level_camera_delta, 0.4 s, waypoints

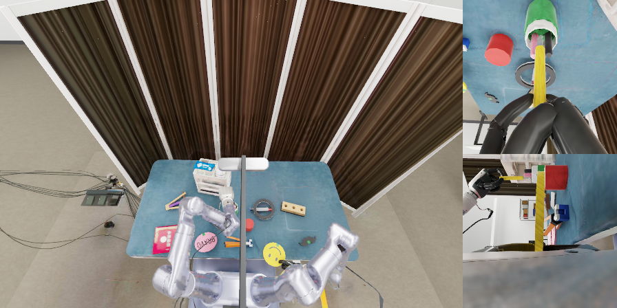R 259 1215 199, -80 1 60, 1 100 -1, 6, tips -11 100 105, -30 104 136, -31 74 86, -43 74 67, -58 71 57. L 0 1078 504, 49 87 7, -15 1 99, 11, tips 17 98 110, 43 106 137, 34 77 77, 47 83 63, 62 81 51. Camera 1289, 0 79 62, 100 0 0

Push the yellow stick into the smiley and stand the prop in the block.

R500500500500500500494i500500500 L500489503501499499489
